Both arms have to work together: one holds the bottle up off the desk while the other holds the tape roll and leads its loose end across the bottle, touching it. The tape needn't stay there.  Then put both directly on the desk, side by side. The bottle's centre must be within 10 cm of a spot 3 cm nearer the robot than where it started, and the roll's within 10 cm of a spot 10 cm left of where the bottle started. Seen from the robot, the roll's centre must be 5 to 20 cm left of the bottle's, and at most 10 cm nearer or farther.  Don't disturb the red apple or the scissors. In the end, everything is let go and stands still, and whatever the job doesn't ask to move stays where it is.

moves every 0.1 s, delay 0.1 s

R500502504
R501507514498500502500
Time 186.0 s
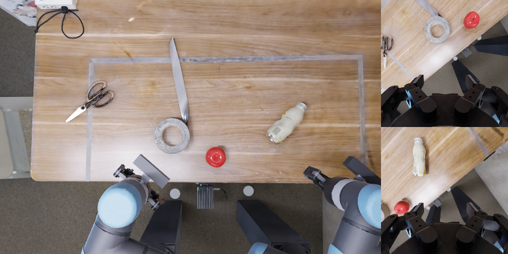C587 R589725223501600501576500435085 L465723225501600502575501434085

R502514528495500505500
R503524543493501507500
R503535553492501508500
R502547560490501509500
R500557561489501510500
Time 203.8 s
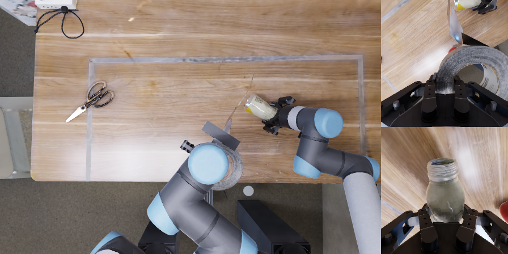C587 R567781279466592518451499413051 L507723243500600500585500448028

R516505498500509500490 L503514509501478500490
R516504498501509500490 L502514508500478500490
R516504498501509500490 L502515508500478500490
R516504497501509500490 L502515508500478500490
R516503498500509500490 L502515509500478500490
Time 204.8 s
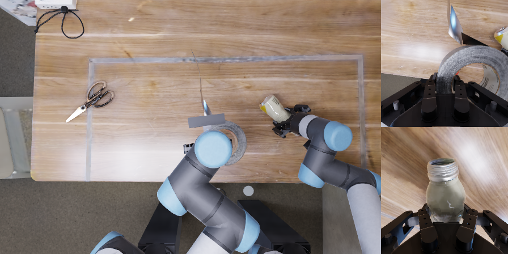C587 R580786276473592527429500430051 L510735250500600501599500515028

R514503498501509500490 L503515508500477500490
R513503498501509500490 L502515509500477500490
R512504498500509500490 L502515508500478500490
R512504498500509500490 L502515509500478500490
R511503499500509500490 L502515508500478500490
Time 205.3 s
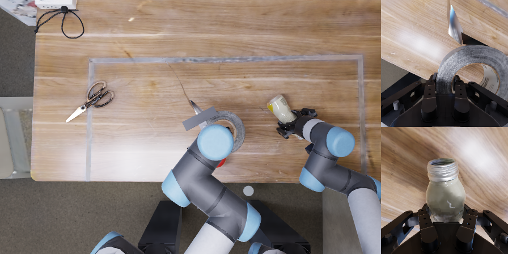C587 R586787275477592531420500441051 L511741254500600501588500548028

R510503498500509500490 L502515509500478500490
R510503499500510500490 L501515508500478500490
R509503499500509500490 L502515508500479500490
R509502499500508500490 L502515508500479500490
R508502499500506500490 L503515508500484500490
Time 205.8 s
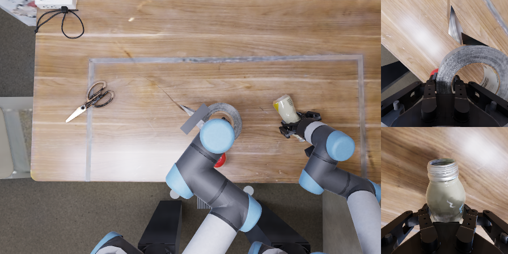C587 R590789274482592534412500453051 L513747257500600501567500575028

R508503499500505500490 L504515507500488500490
R507503499 L506515505500495500490
R506503499 L507515504
R506503499 L508515504
R505502499 L508513503
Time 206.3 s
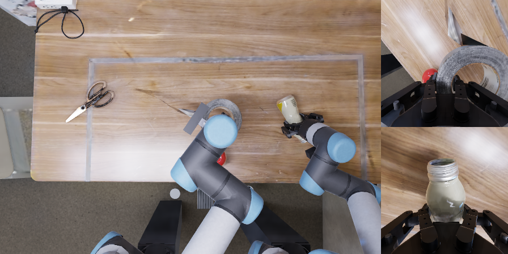C587 R593790274483592535410500457051 L515753260500600501556500583028

R505502499 L509513502
R504502499 L510513501
R504502500 L511514501
R504501500 L510513500
R504501500 L510513500
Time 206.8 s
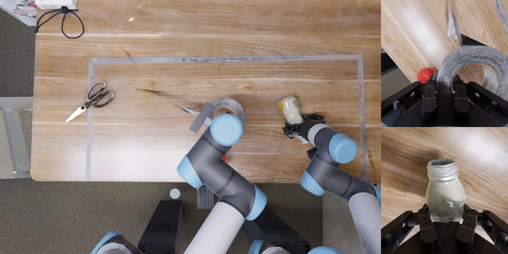C587 R594791273484592535410500457051 L520758261500600501556500583028

R504501500 L510513500
R503502500 L511514501
R502502500 L510513501
R502502500 L510513501
R501502500 L511513500
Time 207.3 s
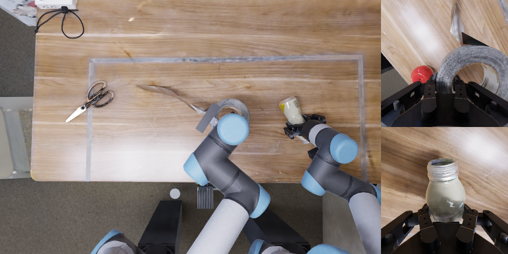C587 R595792273484592535410500457051 L524763261500600501556500583028

R501502500 L512514500
R501502500 L510513500
R501502500 L510513500
L510513500
R500501501 L511514500
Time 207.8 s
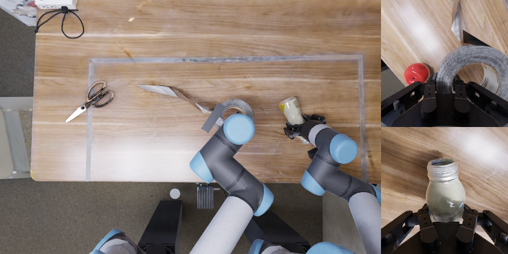C587 R595793273484592535410500457051 L529769261500600501556500583028

R501501501 L510512501
L510513501
R501500501 L511513501
L512513501
L511511500
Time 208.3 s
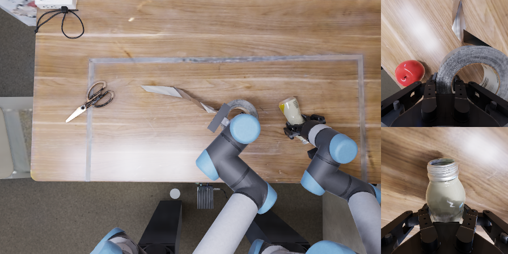C587 R595794273483592535410500457051 L533774262499600500556500583028

L511511501
L511512501
L512513502
L511511502
L512511502
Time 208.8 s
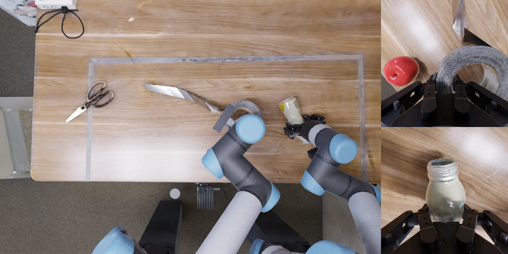C587 R595794273483592535410500457051 L537779262499600500556500583028

L512511502
L513512502
L511511502
L511511502
L511510502
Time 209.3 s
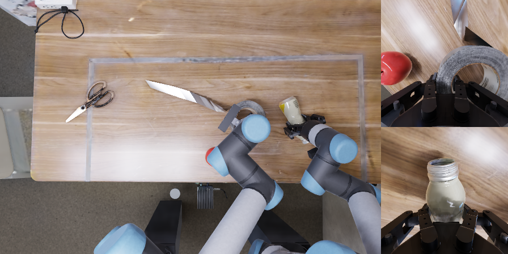C587 R596794273483592535410500457051 L542785262499600500556500583028

L511510502
L511509501
L508506501
L507505501
L506505502
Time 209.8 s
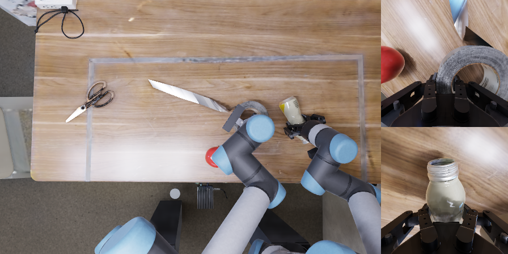C587 R596794273483592535410500457051 L545788262499600500556500583028

L508507502
L508506502
L506505501
L505505501
L505505501
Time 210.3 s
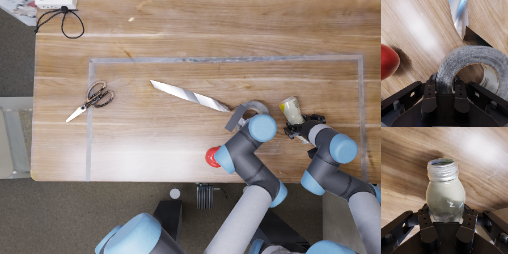C587 R596794273483592535410500457051 L547791263499600500556500583028

L505505501
L505504501
L505504501
L504503501
L504502501
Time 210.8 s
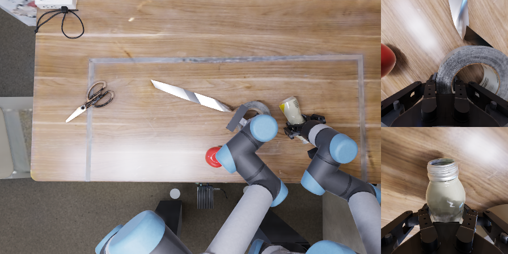C587 R596794273483592535410500457051 L549793263499600500556500583028

L504502501
L504503501
L504503501
L503502501
L504502501
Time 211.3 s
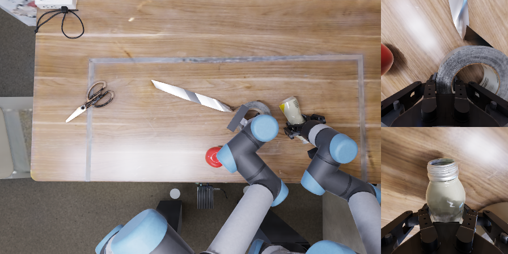C587 R596794273483592535410500457051 L550794263499600500556500583028

L503501501
L503502501
L502502501
L502503501
L502503501
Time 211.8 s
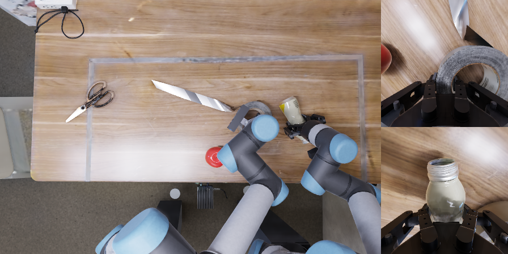C587 R596794273483592535410500457051 L550795263499600500556500583028

L502503501
L502503500
L501503500
L501502500
L501502500
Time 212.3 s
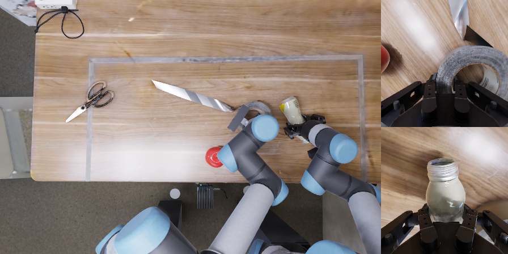C587 R596794273483592535410500457051 L550795263499600500556500583028

hold
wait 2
R500500500500500500534 L500500500500500500532
R500500500500500500534 L500500500500500500532
R500500500500500500534 L500500500500500500532
R500500500500500500526 L500500500500500500523
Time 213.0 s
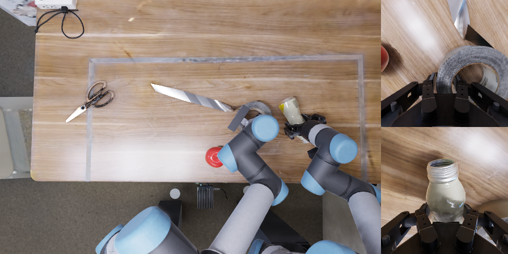C587 R596794273483592535410500457065 L551796263500600501556500583043

R500493500500500500513 L500493500500500500510
R500486500 L500486500
R500469498 L500468499
R500457497 L500456497
R500451484 L501450484
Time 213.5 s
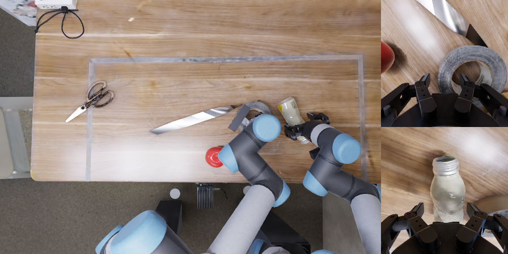C587 R596787273483592535410500457084 L550789263499600500556500583060

R500455472 L501454472
R500460460 L501458462
R500462458 L500460459
R500465458 L500464459
R500466460 L499465459
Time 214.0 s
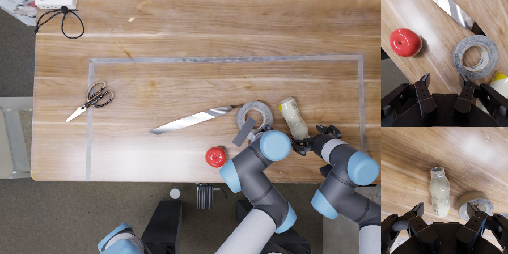C587 R596768259484592535410500457084 L551770249500600501556500583060

R499475469 L499474470
R499482478 L499481478
R499493489 L499491490
R499497494 L498496495
R499501498 L498499499
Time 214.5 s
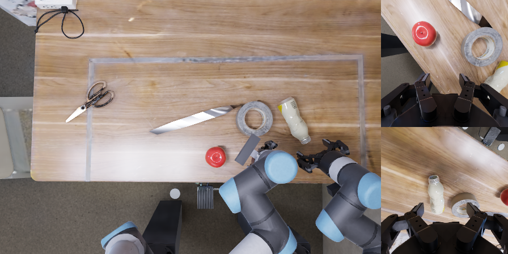C587 R596758249484592535410500457084 L551761238500600501556500583060

R499501498
R499502498
R499501498
R499501499
hold
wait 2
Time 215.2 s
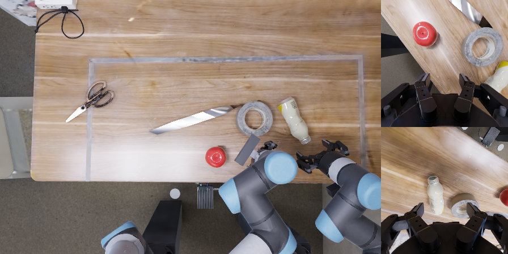C587 R596759248483592535410500457084 L551761238500600501556500583060

hold
hold
hold
hold
hold
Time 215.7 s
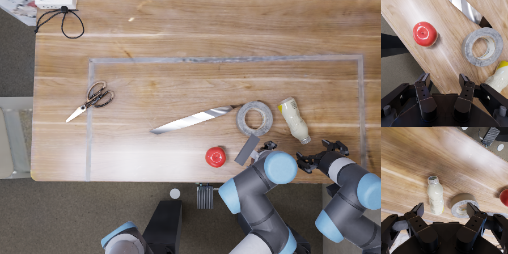C587 R596759248483592535410500457084 L551761238500600501556500583060

hold
hold
hold
hold
hold
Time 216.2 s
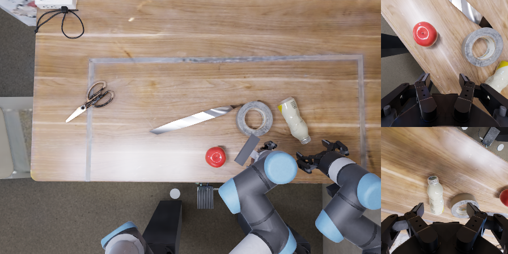C587 R596759248483592535410500457084 L551761238500600501556500583060

done
